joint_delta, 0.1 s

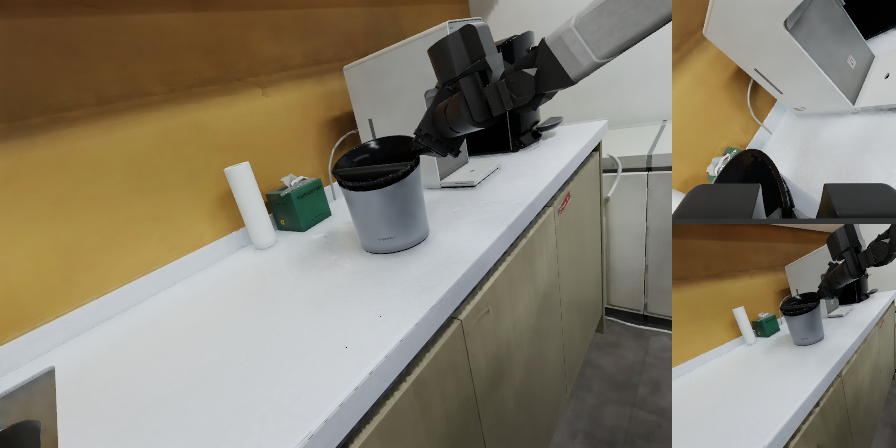R joints 2 108 82 14 37 53, 572 -57 169, 79 -58 -17, -52 -50 -70, 8. Camera 204 451 279, 76 -57 -32, -65 -71 -28

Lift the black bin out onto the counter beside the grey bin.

R503488512497504497492
